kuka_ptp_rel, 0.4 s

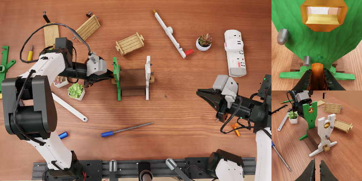R joints -21 54 47 -59 -64 -65, 214 -171 237, 48 78 -40, 85 -52 1, 7. L joints 2 113 67 -47 60 94, 337 117 86, 1 -87 -49, -100 -1 -1, 12. Camera 27 19 880, 30 0 -95, -3 -100 -1

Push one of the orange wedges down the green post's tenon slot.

R: GRIP(5.2)
L: PTP_REL {A1 -0.51, A2 -0.13, A3 -1.11, A4 1.86, A5 0.03, A6 -1.00}
L: GRIP(0.0)
